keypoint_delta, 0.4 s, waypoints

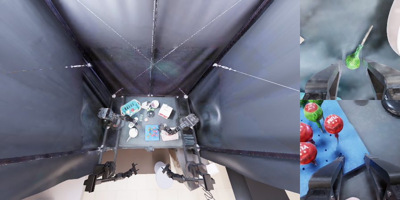R 141 1217 184, -72 59 37, 43 -4 90, 31. L -187 1226 235, 0 100 0, -58 0 -81, 34. Camera 1246, 3 90 44, 100 -3 0

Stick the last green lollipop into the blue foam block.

R498500498502502502498503494 L499506499503500503497500497
